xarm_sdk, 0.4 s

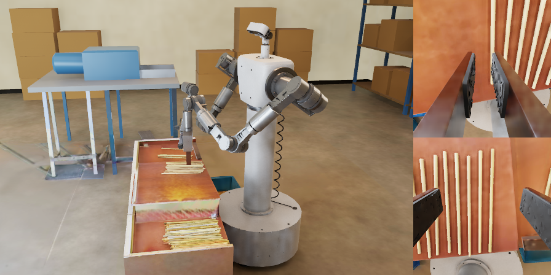R 385 -229 141, 27 4 -96, -32 -94 -13, 74. L 405 -13 120, -1 1 -100, -33 -94 0, 14. Camera 953 1733 922, -33 -88 -34, -94 35 0
right.set_servo_cartesian([384.7, -229.2, 140.7, -172.4, -14.1, -20.4])
right.set_gripper_position(668)
left.set_servo_cartesian([404.7, -13.2, 119.9, -179.8, 0.6, -19.3])
left.set_gripper_position(130)

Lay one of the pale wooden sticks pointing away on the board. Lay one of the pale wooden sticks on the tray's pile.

right.set_servo_cartesian([342.1, -224.2, 83.1, -173.1, -1.9, -19.6])
right.set_gripper_position(127)
left.set_servo_cartesian([380.2, -39.3, 91.7, -178.2, 0.5, -19.3])
left.set_gripper_position(119)
